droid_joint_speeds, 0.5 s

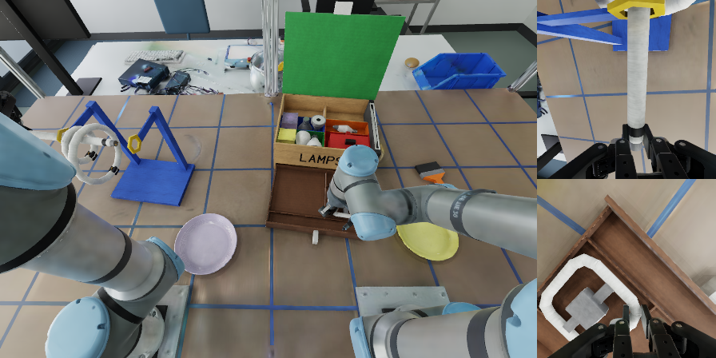R joints 97 -90 142 -148 -93 -209, 346 -194 43, 10 -3 -99, -60 80 -8, 18. L joints -35 -85 -108 -58 77 -212, 457 686 298, 36 12 -92, -93 13 -34, 19. Camera 1 -5 750, 55 3 -83, 1 -100 -2

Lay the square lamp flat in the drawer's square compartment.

[0.00, 0.01, 0.01, -0.02, 0.00, 0.00, 0.67, 0.00, 0.00, 0.00, 0.00, 0.00, 0.00, 1.00]
